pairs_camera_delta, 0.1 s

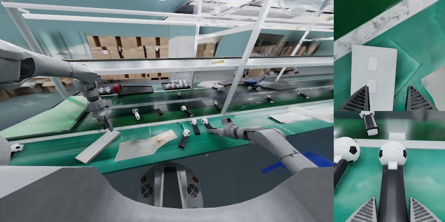R 385 163 802, -19 13 97, 97 -14 21, 49. L -434 131 687, 0 84 54, 95 17 -27, 58. Base. Camera 600, 0 -84 -55

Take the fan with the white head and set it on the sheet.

R: position x=+0 y=+0 z=+0 grip=-43 | L: position x=+2 y=-2 z=+0 rotation rx=+0.0 ry=+0.1 rz=+0.1 grip=+2 | base forward=+0 left=+0 turn_left=+0.0
